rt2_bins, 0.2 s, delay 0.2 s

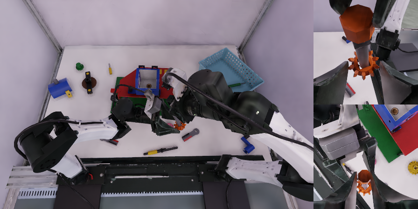R 166 -74 323, 47 62 -63, 82 -57 5, 20. L 150 -98 222, -18 -98 12, -97 20 12, 47. Camera -89 -10 837, 47 -2 -88, -2 -100 1

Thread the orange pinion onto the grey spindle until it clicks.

0 128 128 128 128 128 128 255 129 129 132 128 128 128 252
